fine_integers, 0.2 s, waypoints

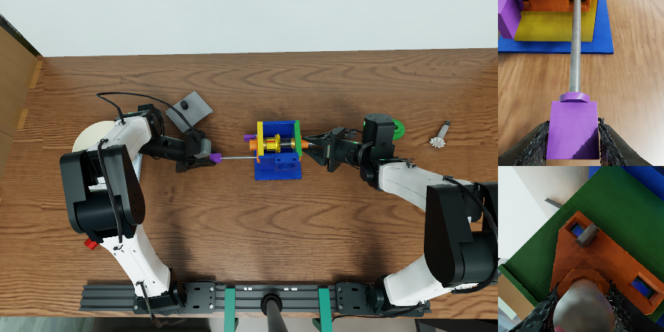R 383 -92 98, 41 82 -41, -69 -2 -72, 27. L 357 169 69, 1 -81 -59, -100 -1 0, 26. Camera 68 33 799, 34 4 -94, 0 -100 -4
38313,-9197,9753,-16889,10627,1285,2701,35747,16892,6911,16711,-16456,8424,2552

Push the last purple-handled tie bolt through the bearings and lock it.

38344,-9242,9793,-16848,10684,1217,2470,35798,15678,7025,16888,-16340,8465,72
